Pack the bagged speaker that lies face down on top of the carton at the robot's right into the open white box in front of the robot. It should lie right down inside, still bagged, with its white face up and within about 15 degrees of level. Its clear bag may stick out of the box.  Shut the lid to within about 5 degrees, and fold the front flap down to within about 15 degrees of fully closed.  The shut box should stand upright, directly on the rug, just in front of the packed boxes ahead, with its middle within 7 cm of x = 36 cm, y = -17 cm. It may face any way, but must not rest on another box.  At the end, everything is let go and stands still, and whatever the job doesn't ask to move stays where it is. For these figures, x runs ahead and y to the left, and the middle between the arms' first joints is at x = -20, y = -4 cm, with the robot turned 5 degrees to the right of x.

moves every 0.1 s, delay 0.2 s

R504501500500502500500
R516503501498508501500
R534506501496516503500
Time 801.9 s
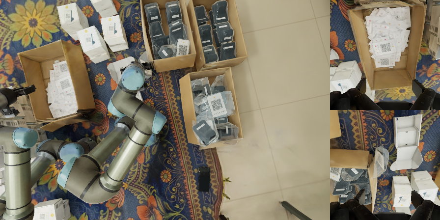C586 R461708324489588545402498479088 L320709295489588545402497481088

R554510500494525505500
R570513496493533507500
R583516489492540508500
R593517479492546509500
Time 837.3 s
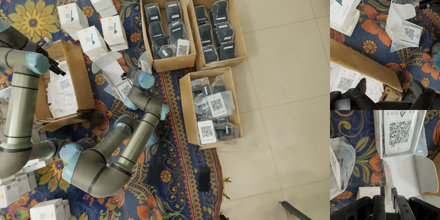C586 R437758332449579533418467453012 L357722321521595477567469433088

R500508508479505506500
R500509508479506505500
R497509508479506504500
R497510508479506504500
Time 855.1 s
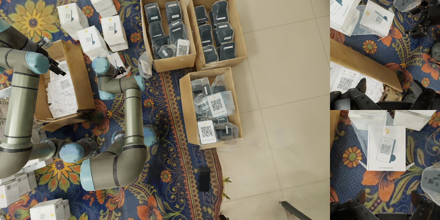C586 R418766326494599512590500543087 L357722321521595477567469433088

hold
hold
hold
hold
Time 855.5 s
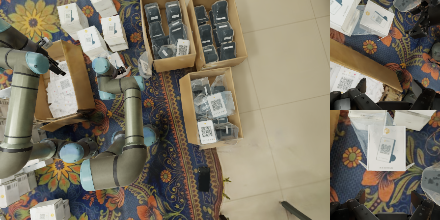C586 R418766326494599513590500543087 L357722321521595477567469433088

done
